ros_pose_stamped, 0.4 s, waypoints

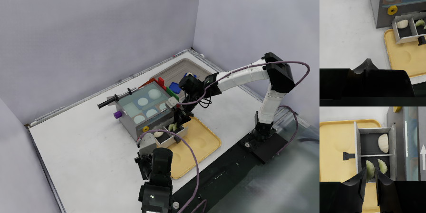R 259 3 108, 5 75 -66, 100 -6 1, 19. L 166 241 165, 85 -18 -49, -20 -98 0, 0. Camera -154 415 903, 52 -39 -76, -61 -80 0
right_pose: {position: {x: 0.2587, y: 0.0027, z: 0.1078}, orientation: {x: -0.664, y: -0.625, z: -0.300, w: 0.278}}
right_gripper: {position: 0.0191}
left_pose: {position: {x: 0.1656, y: 0.2413, z: 0.1655}, orientation: {x: 0.860, y: -0.087, z: 0.500, w: 0.052}}
left_gripper: {position: 0.0000}

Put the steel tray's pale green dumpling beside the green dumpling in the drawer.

right_pose: {position: {x: 0.2569, y: 0.0003, z: 0.0769}, orientation: {x: -0.669, y: -0.622, z: -0.297, w: 0.277}}
right_gripper: {position: 0.0129}
left_pose: {position: {x: 0.1656, y: 0.2413, z: 0.1655}, orientation: {x: 0.860, y: -0.086, z: 0.501, w: 0.052}}
